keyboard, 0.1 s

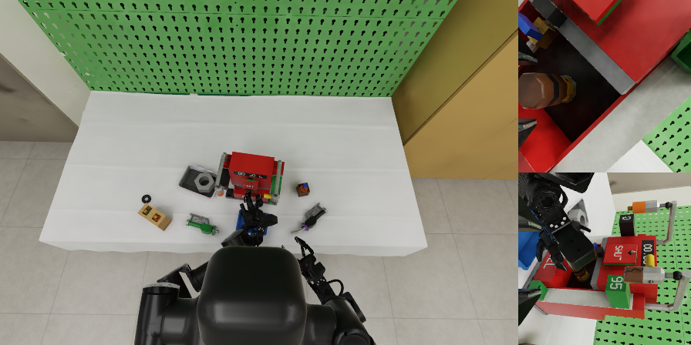R 136 1043 175, -52 17 84, 85 0 53, 54. L -6 1134 409, 4 12 99, 70 70 -11, 53. Camera 1249, 2 91 42, 100 -2 0

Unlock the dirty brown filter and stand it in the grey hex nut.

R> x1 L> f1 w3
